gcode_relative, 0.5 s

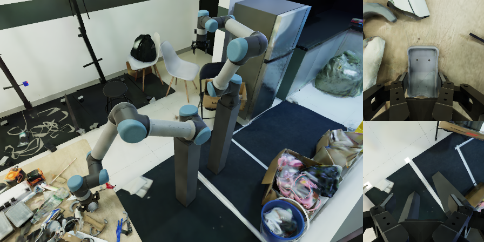R 332 -244 516, 0 1 -100, -65 -76 -1, 85. L 133 956 20, 0 0 -100, 3 -100 0, 46. Camera -627 962 1265, 50 -51 -70, -72 -69 0

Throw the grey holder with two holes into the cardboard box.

T2 G91 G1 X-0.7 Y-0.4 Z31.5 A0.0 B0.0 C0.0 S6.1
